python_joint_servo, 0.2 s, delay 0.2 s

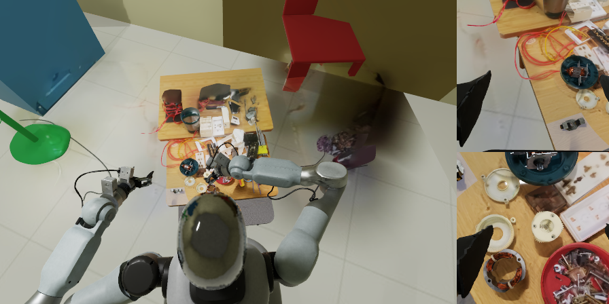R joints 22 52 -72 107 88 -39 14, 469 53 107, 30 50 -81, 86 -51 0, 92. L joints 136 -25 -103 -135 -88 34 -7, 420 333 277, 77 -23 -59, -26 -96 3, 92. Camera -19 -21 1247, 47 -3 -88, -4 -100 1
right.servo_j([0.387, 0.908, -1.250, 1.861, 1.543, -0.674, 0.251])
right.gripper.move(0.092)
left.servo_j([2.370, -0.440, -1.799, -2.357, -1.541, 0.596, -0.126])
left.gripper.move(0.092)

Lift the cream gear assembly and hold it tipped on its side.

right.servo_j([0.447, 0.942, -1.323, 1.837, 1.583, -0.635, 0.238])
